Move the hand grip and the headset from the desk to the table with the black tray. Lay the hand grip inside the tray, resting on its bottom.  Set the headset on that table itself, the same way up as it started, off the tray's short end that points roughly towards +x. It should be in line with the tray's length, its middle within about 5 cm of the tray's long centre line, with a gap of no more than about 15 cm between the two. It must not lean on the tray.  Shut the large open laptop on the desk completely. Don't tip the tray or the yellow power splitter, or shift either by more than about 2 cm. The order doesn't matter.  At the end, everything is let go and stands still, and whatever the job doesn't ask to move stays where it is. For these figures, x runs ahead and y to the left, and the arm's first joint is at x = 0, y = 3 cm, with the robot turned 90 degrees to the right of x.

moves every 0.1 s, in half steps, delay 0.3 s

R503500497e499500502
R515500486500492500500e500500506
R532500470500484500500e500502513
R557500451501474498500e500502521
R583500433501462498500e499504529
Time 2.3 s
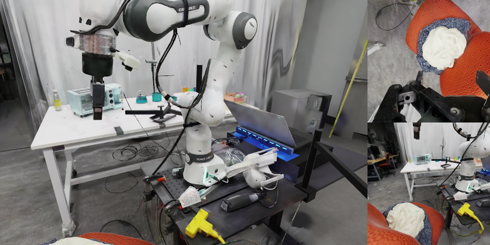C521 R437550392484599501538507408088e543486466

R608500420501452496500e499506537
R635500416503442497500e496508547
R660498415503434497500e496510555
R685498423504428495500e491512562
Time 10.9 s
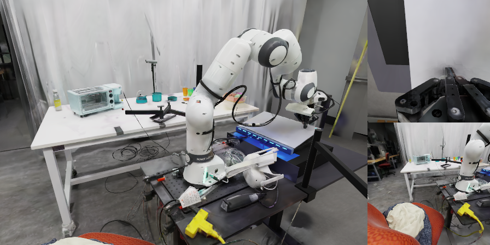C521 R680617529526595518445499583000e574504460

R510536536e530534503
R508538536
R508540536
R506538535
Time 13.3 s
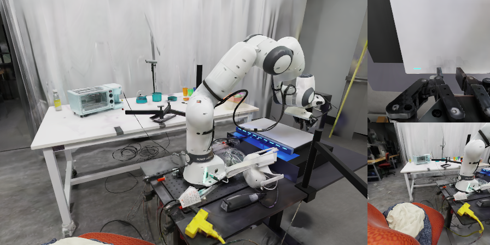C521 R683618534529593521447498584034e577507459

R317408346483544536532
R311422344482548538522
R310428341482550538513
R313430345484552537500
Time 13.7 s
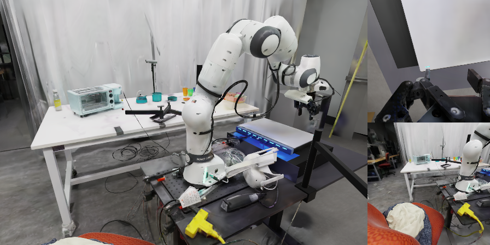C521 R668596519518597516466491593075e558492457

R315438345488554538500
R318448344493560538500
R323468346499566537500
R329486354504572535500
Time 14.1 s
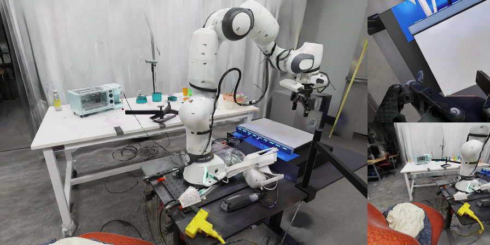C521 R646586499501600508493492599088e536484463

R340510365511576533500
R350528377516578530500
R364548389521580527500
R376562399523580526500
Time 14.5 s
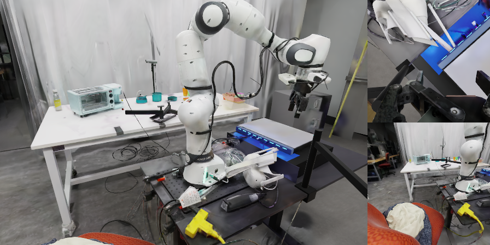C521 R625582476486598510528494596088e520482468

R388574409526582523500
R396580416529582521500
R405582421528584519500
R413584421528584517500
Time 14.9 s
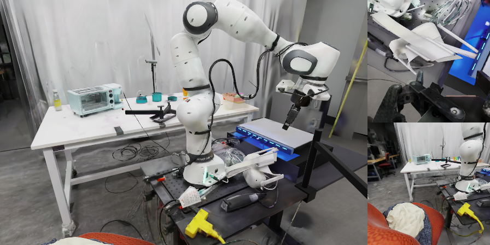C521 R609590458480594527563492577088e515482469

R421588423529582515500
R425590423529582515500
R434586430527576515500
R442578436525570514500
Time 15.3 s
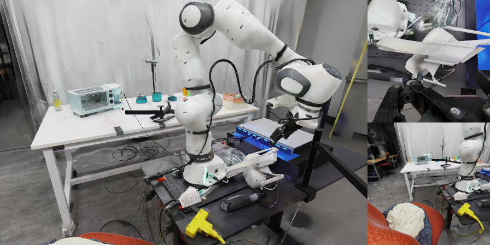C521 R596602443485588545589492545088e517482465

R460560454520554510500
R472544468517542507500
R487524488510528503500
R498510501506518500500
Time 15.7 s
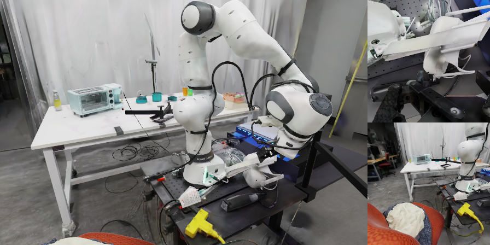C521 R586614431496581558599496512088e522481457

R503500509502510499500
R505496512502508499500
R503496511503506497500
R503496511503506497500
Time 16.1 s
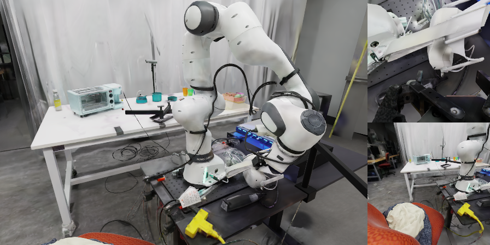C521 R584618428500579561600498503088e525482451

R501496511
R498496508
R496496505
R495496503
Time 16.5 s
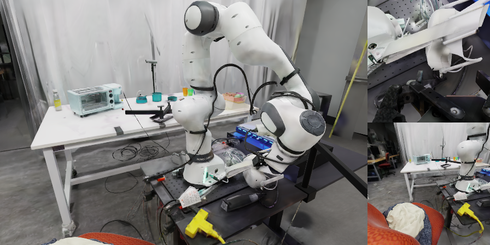C521 R585618429501579562600498501088e525482451

R498496501
R498496501
hold
hold
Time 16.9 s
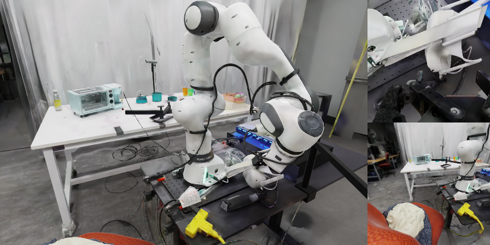C521 R585618429502578562600497499088e525482452

hold
hold
hold
hold
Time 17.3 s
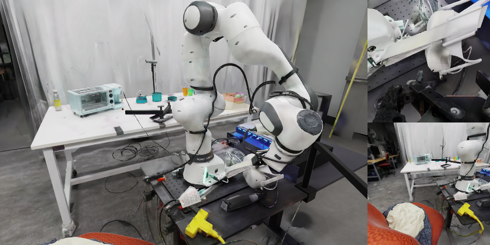C521 R584617430503579562600497500088e524481453

R500516513
R499530525
R500562548
R501590565496498499500
R502608576
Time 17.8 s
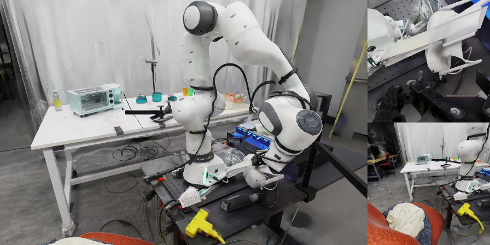C521 R584618431503578562600496500088e525481453

R501614580
R503598566
R503584551
R505568537
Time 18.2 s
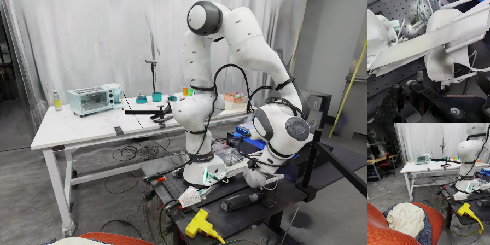C521 R584628439505579561600495499088e528482451

R507560531
R506544521
R504532514
R505522506
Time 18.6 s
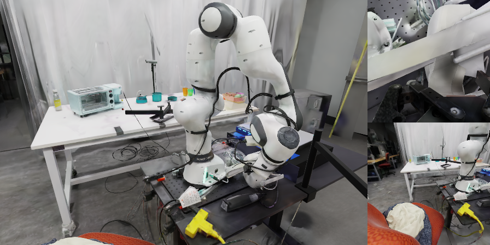C521 R584639448504579561600495500088e535484446

R506516502
R506514500
R508514500
R506512502
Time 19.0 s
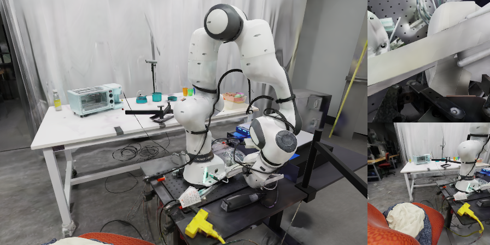C521 R584641450504579562600496500088e538485444

R506510500
R504506499
R503502497
R501500496
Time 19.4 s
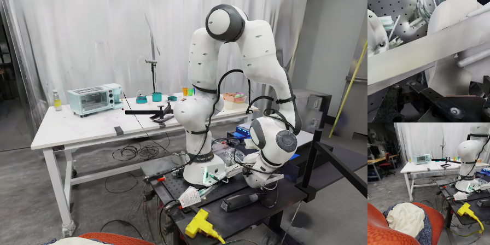C521 R584643450503579561600496501088e539485443

R501498496
hold
hold
hold
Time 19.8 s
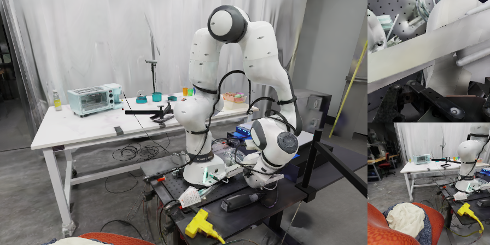C521 R585643450503579561600496501088e540486442

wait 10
R498498501500500500460
R498498501500500500460
R498498501500500500460
R498498501500500500460
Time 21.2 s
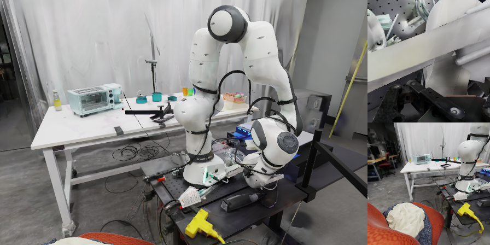C521 R585643450503579561600496501087e540486442

R498498501500500500460
R498498501500500500460
hold
hold
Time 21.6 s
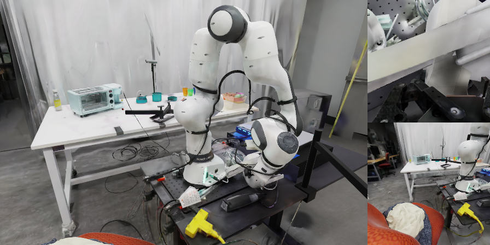C521 R585643450503579561600496501079e540485442

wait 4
R500492492494500500490
R501486484485500502490
R503470461472500502490
R507454442460500502490
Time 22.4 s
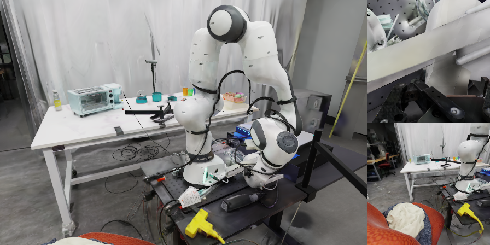C521 R584643450503579561600496501079e539485443

R514424406461502503490
R520398379466502502490
R511380355477504501490
R501370341487506500490
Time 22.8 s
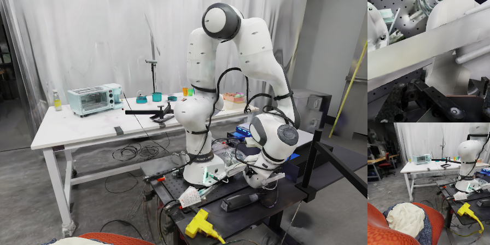C521 R585640445502585553600496502079e534483448

R483370332493508502490
R471374328495508503460
R453382331489506503460
R440390333482504505460
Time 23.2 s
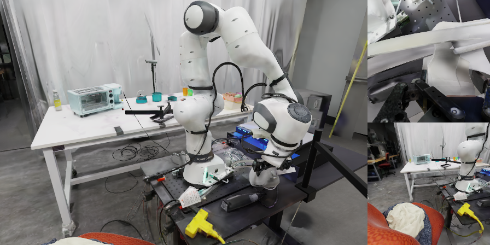C521 R585622424503591542600495504075e522481458

R417402341470502503460
R401408346459500504490
R395420365453500502490
R395428378451498502490
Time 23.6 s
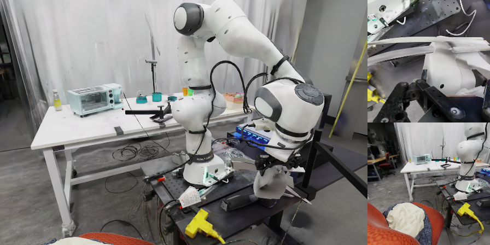C521 R576607400503594535600496501075e516481463

R417444403458498502490
R436460422465498500490
R464476447475498501490
R483486459481498500490
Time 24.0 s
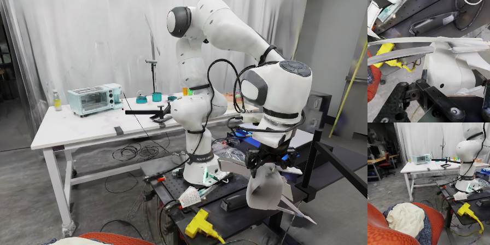C521 R562598385502598518600498501075e511483470

R493490467487498500490
R497492468489498501490
R498490466491498501490
R500490466491498501490
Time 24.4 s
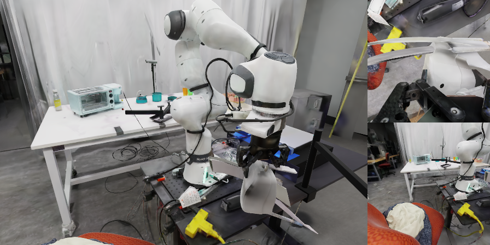C521 R556595381502600509600498501075e508484476

R499490470492498500490
R501492477
R502494486
R502496492
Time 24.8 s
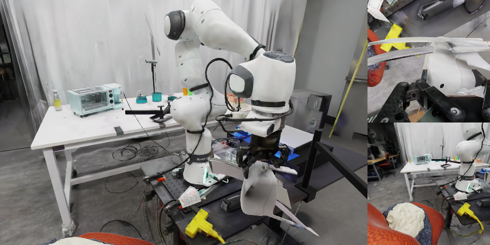C521 R556595379502600506600498502075e508484477

R503500497
hold
hold
hold
